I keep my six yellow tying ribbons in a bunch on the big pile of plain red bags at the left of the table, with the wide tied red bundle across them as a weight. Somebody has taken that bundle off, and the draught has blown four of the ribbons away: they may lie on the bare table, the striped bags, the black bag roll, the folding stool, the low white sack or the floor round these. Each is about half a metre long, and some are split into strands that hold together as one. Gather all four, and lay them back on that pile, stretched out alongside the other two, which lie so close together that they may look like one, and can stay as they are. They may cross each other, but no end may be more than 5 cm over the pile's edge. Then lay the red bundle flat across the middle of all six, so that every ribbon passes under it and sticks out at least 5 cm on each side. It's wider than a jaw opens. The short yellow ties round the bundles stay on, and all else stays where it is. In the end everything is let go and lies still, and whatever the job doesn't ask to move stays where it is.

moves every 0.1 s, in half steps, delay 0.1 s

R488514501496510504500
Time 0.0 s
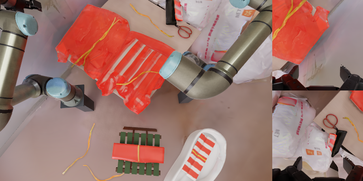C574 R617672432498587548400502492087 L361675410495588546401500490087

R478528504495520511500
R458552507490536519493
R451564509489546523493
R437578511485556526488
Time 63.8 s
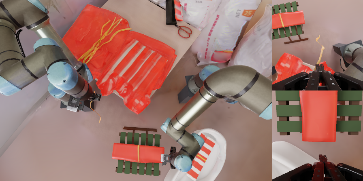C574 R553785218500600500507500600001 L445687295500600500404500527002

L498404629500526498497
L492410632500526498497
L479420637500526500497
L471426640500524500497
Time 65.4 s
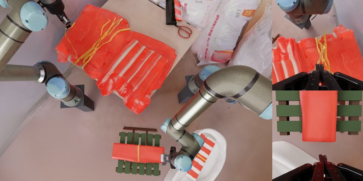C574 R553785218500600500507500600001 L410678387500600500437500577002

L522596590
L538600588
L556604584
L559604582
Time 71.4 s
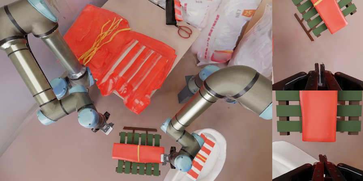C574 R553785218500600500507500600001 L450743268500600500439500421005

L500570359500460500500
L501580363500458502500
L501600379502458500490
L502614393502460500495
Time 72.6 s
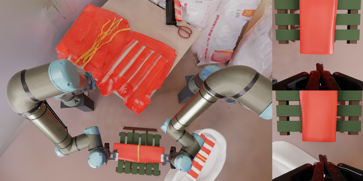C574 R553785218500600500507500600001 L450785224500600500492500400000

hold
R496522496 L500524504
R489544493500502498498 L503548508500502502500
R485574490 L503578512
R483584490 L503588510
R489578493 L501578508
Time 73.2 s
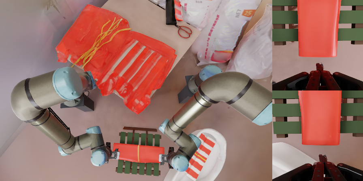C574 R551794217500600500508500600001 L451794225499600500491500400000

R494558497 L500558504
R492528501 L506528501
R488512501 L510514501
R484500500 L516500498
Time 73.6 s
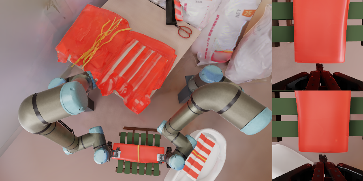C574 R550803217500600500508500600001 L452803225499600500491500400000

R484500500 L514502500
R490500501 L510500501
R494502501 L504502502
R494500501
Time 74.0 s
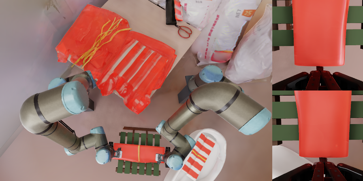C574 R548803217501600500508500600001 L453804225499600500491500400000

R494500501
R494500501
R496500500
R496500500
R496500500
R492480501 L504482502
R490462503 L504464504
R486440518 L500440518
R479434530 L493434531
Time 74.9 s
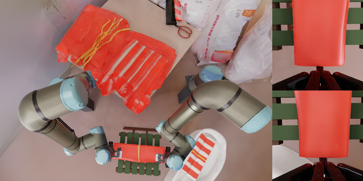C574 R548800217501600500508500600001 L453800226499600501491501400000

R478446539 L490446539
R478462535 L492464533
R484484520 L496486521
R489490509 L501492508
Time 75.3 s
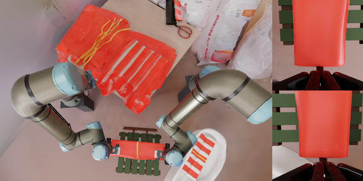C574 R545792223501600500508500600001 L451792232499600501491501400000

R492496499 L504498500
R492496499 L506498499
R492496499 L506498499
R492496499 L506498499
R492496499 L504498500
R492496499 L504498500
R492480503500504502498 L505482508500502498500
R492462505 L506464515500504498500
R491432511500508502498 L506434532500508498500
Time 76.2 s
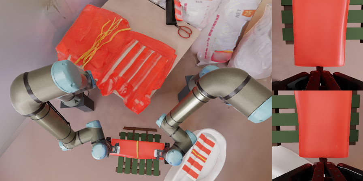C574 R545790224501600500509499600001 L451790233499600501490501400000

R490416515500508502498 L505418542500508498500
R488400521500510502498 L504404554500510498500
R487398526500510502498 L506402558500510498500
R488398534498512502498 L506402568500510500500
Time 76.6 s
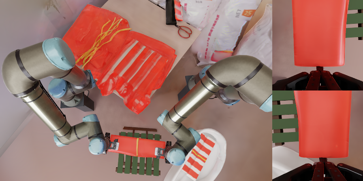C574 R545776227502600501514499599001 L451776241499600501485501401000

R486402538498512502498 L506404572498510500500
R487408548498512502498 L505410582498510498500
R488414556500510502498 L506414586498510498500
R485422566500510502498 L507424598500510498500
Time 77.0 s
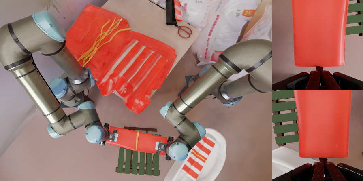C574 R544759234502600500521499598001 L451759254499600500479500402000

R486430572500510502498 L508430604500510498500
R485440580500512502498 L506440610500512498500
R485446584500512502498 L507448616500510498500
R484460590500512502498 L507460620500510498500
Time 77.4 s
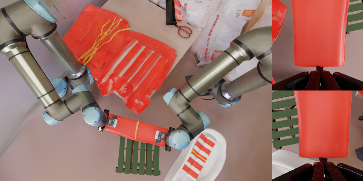C574 R543747247502600500527499596001 L452747273499600501472500404000

R484466594500512502498 L506468624500510498500
R485478596500512504498 L506478626500512498500
R483482599500510502498 L508484626500512498500
R481492599500510502498 L506492626500510498500
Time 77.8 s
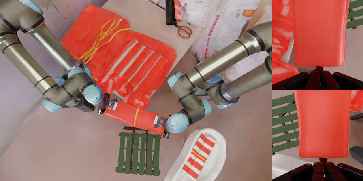C574 R541742264502600500534499594001 L452742296499600501466500406000

R479494599500510502498 L504496626500510498500
R473498598500512504498 L498496627500510498500
R469498598500512502498 L494498625498512498500
R461498599502512502498 L488498624498510498500
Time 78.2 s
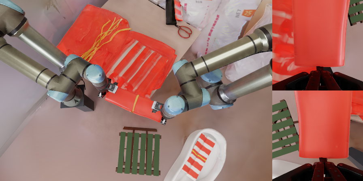C574 R538741281502600500539500592001 L452742319498600501460500408000

R458498597502510502498 L483498621498510498500
R452498596502510502498 L481498619500510496500
R450498596500512502498 L477498619500512496500
R446500593500512502498 L475498618500512498500
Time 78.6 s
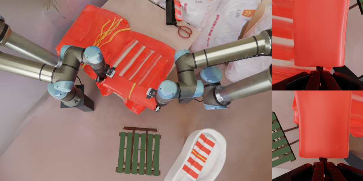C574 R531742298502600500545499589001 L447742341499600501454500411000

R442498593500512504498 L471498616500512498500
R438500593500508502498 L466498612500510498500
R437498600500508502498 L462500613500508498500
R433498606 L456500614
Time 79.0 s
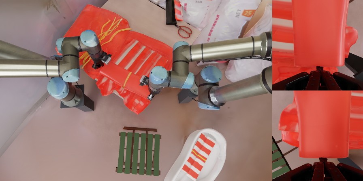C574 R522742314502600500551499586001 L441742363499600501448500415000

R432498608 L452500614
R426498611502502504498 L446500613500502498500
R426498611 L446500613500504496500
R424498609502504504498 L442500611
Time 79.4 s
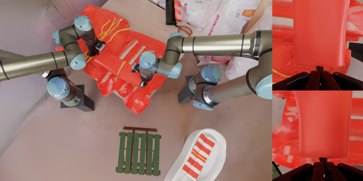C574 R511743333502600499553499585001 L431743384499600501447500415000

R424498609 L442502609498504498500
R421498607500504502498 L439502607
R421498607 L439502605498504498500
R417498606502504502498 L437502606
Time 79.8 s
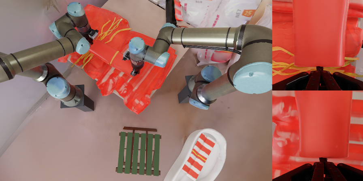C574 R498743351502600499554500584001 L419743404499600501445500416000

R417500604 L437504604500504498500
R415500604502504502498 L435504604
R415498606 L433504602500504498500
R415500604500504504498 L433506602500504498500
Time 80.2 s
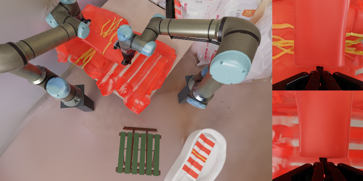C574 R485744369502600500556499583001 L407744423499600501444500417000

R417504602 L433510600
R418516598502504502498 L436522596498504498500
R422526593 L439530589
R438536575502504502498 L453542570
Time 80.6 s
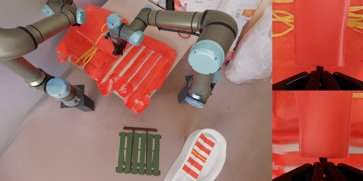C574 R471746386502600500557499582001 L393746442499600501442500418000

R451538562 L466544554
R463542546 L478550537
R466546540 L481552532
R475552531 L488560519
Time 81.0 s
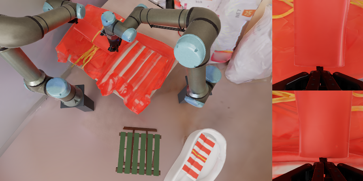C574 R463754396502600500558499581001 L386754452499600501442500419000

R481556524 L492564515
R488550515 L498556504
R491542511 L502548500
R495522507 L506526495
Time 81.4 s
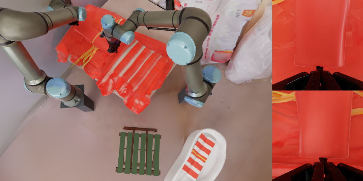C574 R460764399501600500558499581001 L384764455499600501442500419000

R495508507 L506514495
R495498507 L508504495
R495498507 L508502495
R495496507 L508502495
R494496505 L508502495
R494496505 L508502495
R494496505 L508502495
R502496500 L498502500
R511496493 L489502507
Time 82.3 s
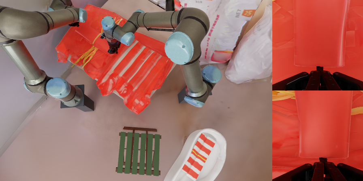C574 R460767399501600500558499581001 L384766455499600501442500419000

R513480492 L487486508
R511466493 L491470507
R506442497 L498444500500502500514
R506428497 L498430502
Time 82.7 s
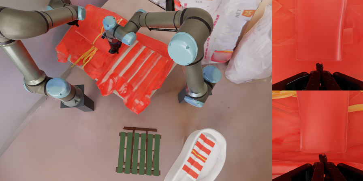C574 R463763398501600500559499581001 L382763456500600500442500419000

R508416495500500500518 L500418500500502500520
R511414491500500500518 L500416500500500500507
R513410491500500500534 L502414498500500500522
R517410488500500500521 L502412500500500500516
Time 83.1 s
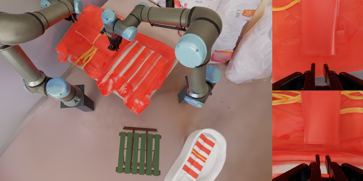C574 R464749397501600500559499581017 L382749456500600500441500419020

R517410488500500500532 L502412500500500500532
R517412488500500502519 L502412500500500500524
R513420491500500502527 L502422498502500500528
R511428491500500502515 L502430500500500500518
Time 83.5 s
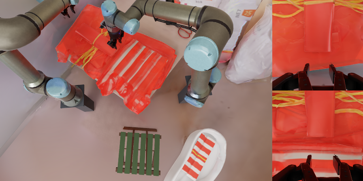C574 R467733394501600500559500581050 L382734456500600500441500419049

R509446493500500500518 L502446498500500500517
R508458495500500500506 L500458500500500500506
R504478498500500500505 L500478498500500500506
R500488500 L500490500
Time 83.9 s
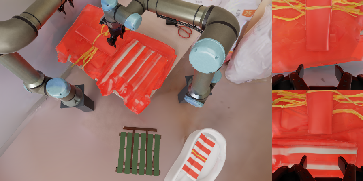C574 R469725393501600500559500581069 L382725456500600500441500419069

hold
hold
hold
hold
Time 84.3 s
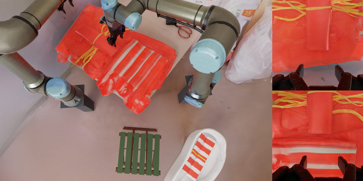C574 R469724393501600500559500581069 L382724456500600500441500419069

hold
hold
hold
hold
